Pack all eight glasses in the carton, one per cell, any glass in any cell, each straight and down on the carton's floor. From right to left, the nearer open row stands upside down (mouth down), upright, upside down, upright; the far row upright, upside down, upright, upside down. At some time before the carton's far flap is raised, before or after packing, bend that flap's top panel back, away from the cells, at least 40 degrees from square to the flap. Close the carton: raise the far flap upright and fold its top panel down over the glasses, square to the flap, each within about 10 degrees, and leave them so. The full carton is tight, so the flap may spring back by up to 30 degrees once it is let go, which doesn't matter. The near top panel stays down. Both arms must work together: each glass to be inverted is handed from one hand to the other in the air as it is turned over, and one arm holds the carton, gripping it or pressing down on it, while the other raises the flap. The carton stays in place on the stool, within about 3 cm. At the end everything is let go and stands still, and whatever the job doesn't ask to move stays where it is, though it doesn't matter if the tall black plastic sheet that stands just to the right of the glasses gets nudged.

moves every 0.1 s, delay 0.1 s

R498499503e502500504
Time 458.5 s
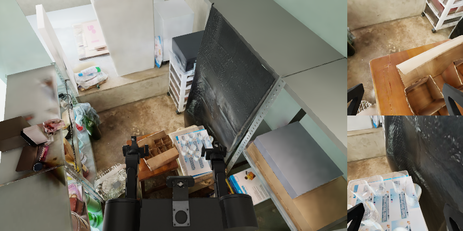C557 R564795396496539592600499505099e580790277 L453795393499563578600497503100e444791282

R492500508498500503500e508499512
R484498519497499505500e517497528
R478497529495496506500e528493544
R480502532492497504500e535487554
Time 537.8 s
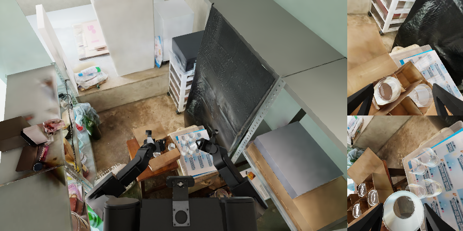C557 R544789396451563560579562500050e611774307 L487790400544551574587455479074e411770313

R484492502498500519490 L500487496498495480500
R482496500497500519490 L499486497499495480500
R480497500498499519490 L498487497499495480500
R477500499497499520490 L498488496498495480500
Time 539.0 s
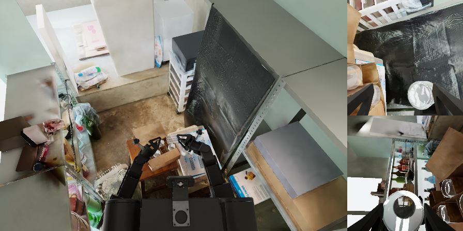C557 R510776397414504551507600504050e581788302 L485780394556513582527404496074e424785287

R496512498496500503490 L491497496497494481500
R505510498 L502497498498495485500
R506508498 L513498500498496489500
R506508498 L519497502500498493500
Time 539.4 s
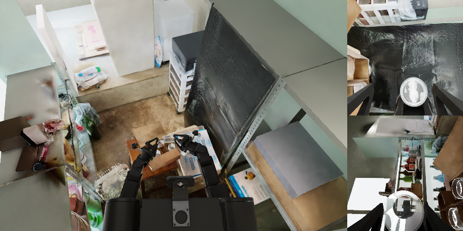C557 R506776397413499550501600502050e577789302 L484779393552503586506400500074e431788281

R506508498 L517498502500500496500e519506502
R504507497 L514501502
R503505498 L510498503
R502502499 L506497503
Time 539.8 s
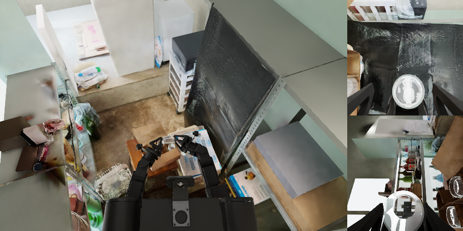C557 R507778397414500550501600501050e577789301 L490779393551501586500400501074e437790281

L506497503
L507497504
L509496504
L509495505
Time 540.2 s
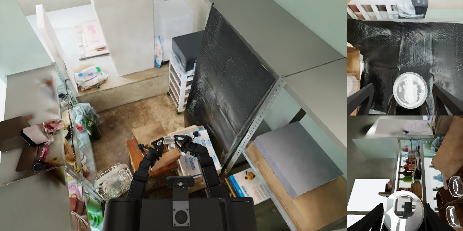C557 R507778397414500550500600501050e577789301 L492780393551501586500400501074e439790281

L508494505
L505493505
L502494505
L501494505
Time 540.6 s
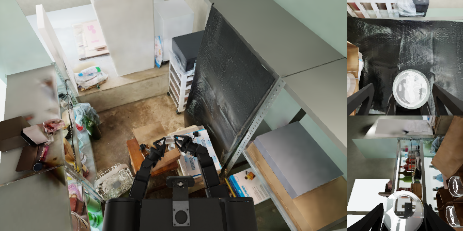C557 R507778397414500550500600501050e577789301 L494780393551501586500400502074e440790282

L500494505
L501493504
L500494504
L501495503
L501497502
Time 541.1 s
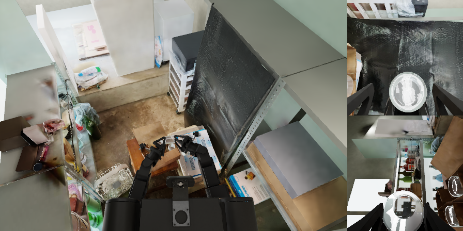C557 R507778397414500550500600501050e577789301 L494779394551501586500400501074e440790282

hold
hold
hold
hold
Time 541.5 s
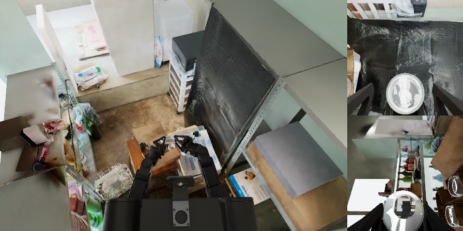C557 R507778397414500550500600501050e577789301 L494778395551500586500400500074e440790283

L500500500500500500460
L500500500500500500460
L500500500500500500473
L500501500500500500490
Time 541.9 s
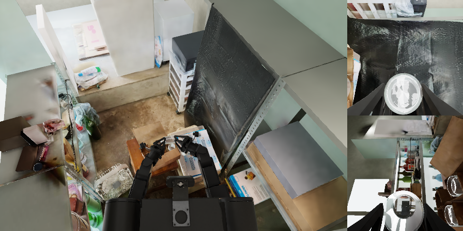C557 R507779397414500550501600500049e577789301 L494778395551500586500400500044e440790283

L500500500500500500490
L499501500500500500490
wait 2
R499499500500500500520
R499499500500500500520
R500500500500500500515
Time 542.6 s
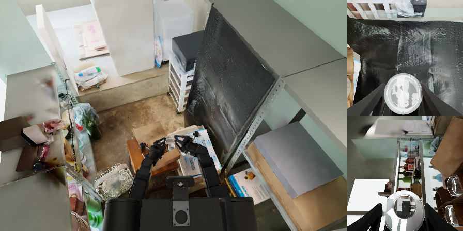C557 R507778397414500550500600500059e577789301 L494779395551500586500400500044e440790283

L500498499
L500498499
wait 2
R511501502504497496500 L497499499499500503490
R523502503509493492500 L495499499498500507490
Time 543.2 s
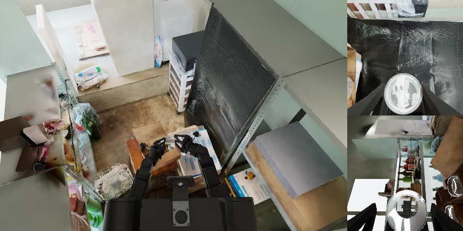C557 R507778396413500550501600501067e578789301 L494780395551501586500400501044e440790283

R526507506511491487500 L493496499499500509490
R518508509512491486500 L492494499500500509490
R506506508512490487500 L492492501500500509490
R500510503511489487500 L493491501500501508490
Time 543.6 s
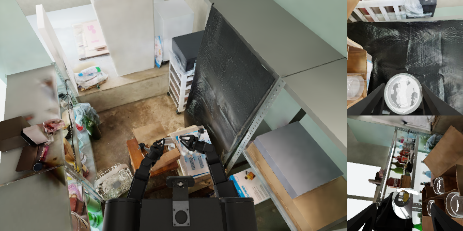C557 R516780397408505539513597518067e588786305 L493781394550511586510401507044e438790284

R502512503511490486500 L493490501500501508490
R504510504511490486500 L492491500500500509490
R503509504512490487500 L493491500501500509490
R503509505512490487500 L494491500500501508490
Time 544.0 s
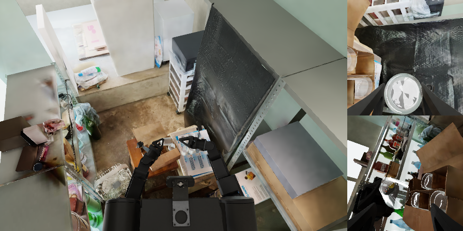C557 R516784396405515528525589538067e593782312 L490781394548520585521403511044e434789286

R504511504511490487500 L493492501500501508490
R504510505511490486500 L492491501501500509490
R505510505511490486500 L493492500500500509490
R504509504512489487500 L494492500499501509490
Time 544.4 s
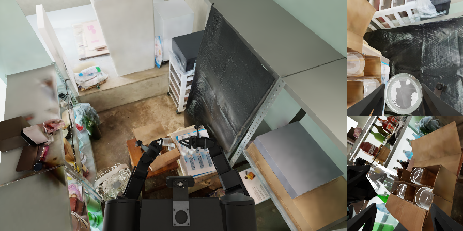C557 R517787396405527518532576556067e596777318 L488781393545528585531406515044e431787289

R505511504512490486500 L493491501500501509490
R506512505511490486500 L492490501501501508490
R506510504511490487500 L493492500500501508490
R507511506512490486500 L493493500499501509490
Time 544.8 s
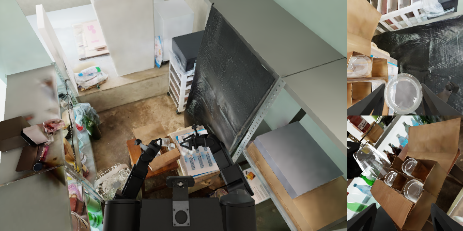C557 R519791396409540510534559573067e599773324 L486780393542536583541411518044e428785293

R507511504512490487500 L493491501500501509490
R508512505511490487500 L492491501500500509490e493494513
R509513505512490487500 L492493501500500509490e493494512
R509513506512491487500 L495493500500501507490
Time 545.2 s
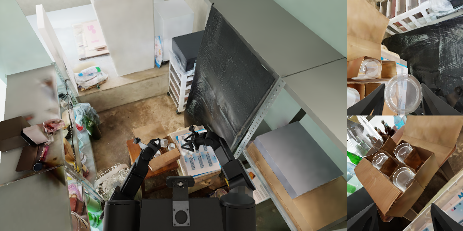C557 R521797396416554505530539587067e600769329 L483780393537544582551417522044e425783298

R510515505512491487500 L494493500500501508490
R511517504512490487500 L491493501499500509490
R513519504511490487500 L495493502500501506490
R514520505511490487500 L498492502502501502490
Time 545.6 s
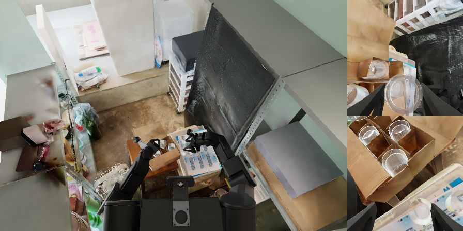C557 R525804397426567505522518596067e601766332 L482780392533551580559423525044e423781302

R512520505510492489500 L497496501
R509517505508494492500 L497497500
R507514504506495493500 L497497500
R505507504503497495500 L497498500
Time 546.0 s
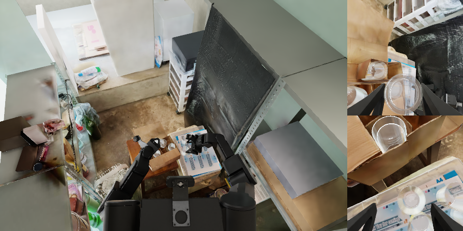C557 R528812397434575507513502599067e601764334 L482779393533551580559423524044e422780303

R501504505 L497498500
R499505505 L498499500
R498507504
R495506503
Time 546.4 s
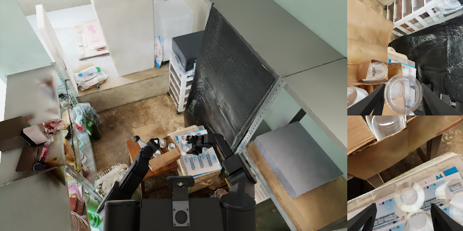C557 R529815398436576507512501599067e601764335 L481779392533550580560423524044e421780303

R495506503
R495506503
R493505504
R492501504
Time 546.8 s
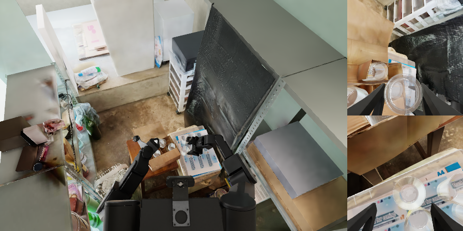C557 R530818398437577507512501599067e601764335 L481779392533550580560423524044e421780303

R491498503
R490496504
R490496504
R490496504
R490496504
